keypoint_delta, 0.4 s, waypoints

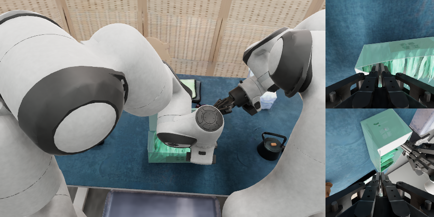R 214 678 567, -81 49 -31, 1 -53 -85, 2. L 159 727 442, 9 94 32, -99 5 13, 1. Camera 832, 2 75 66, 100 -3 0

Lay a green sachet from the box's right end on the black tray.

R500500500500498497500502505 L499489500505499500496500501
